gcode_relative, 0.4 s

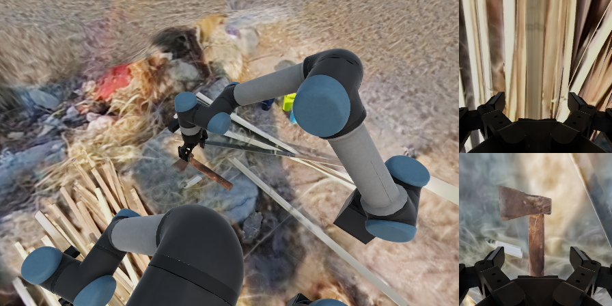R 672 -6 193, 0 0 -100, 1 -100 0, 85. L 561 554 167, -2 0 -100, 1 -100 0, 85. Camera 157 405 1042, 38 -47 -80, -78 -63 0

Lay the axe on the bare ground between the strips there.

T1 G91 G1 X3.0 Y0.1 Z-59.8
T2 G91 G1 X0.0 Y0.0 Z0.0 A0.0 B0.0 C0.0 S84.5
